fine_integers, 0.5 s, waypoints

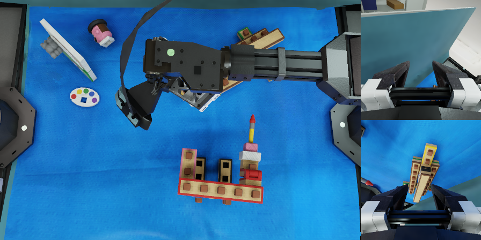R 70 -20 158, 19 -32 -93, 76 64 -6, 47. L 283 27 417, 66 -72 -21, -68 -69 25, 47. Camera -163 15 770, 23 -1 -97, 0 -100 1
6962,-1977,15825,11682,25572,-3002,4749,28261,2749,41656,19528,-5801,14087,4730

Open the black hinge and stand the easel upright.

10437,-3824,15023,13080,23134,-3623,4782,28260,2781,41947,19448,-5824,14161,4782
